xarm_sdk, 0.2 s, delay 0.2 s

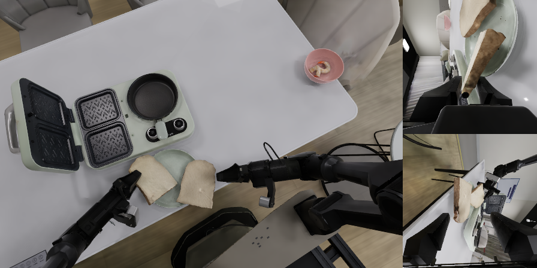R 200 -100 87, 34 85 -40, 16 36 92, 83. L 324 127 67, 40 -81 -42, -21 37 -91, 28. Camera 156 4 775, 27 -14 -95, -47 -88 0
right.set_servo_cartesian([200.3, -100.2, 87.0, 113.3, -0.5, 158.1])
right.set_gripper_position(850)
left.set_servo_cartesian([323.7, 127.2, 66.8, -115.1, -1.0, -153.2])
left.set_gripper_position(283)

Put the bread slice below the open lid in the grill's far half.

left.set_servo_cartesian([316.5, 130.2, 66.5, -116.2, -1.1, -153.7])
left.set_gripper_position(128)
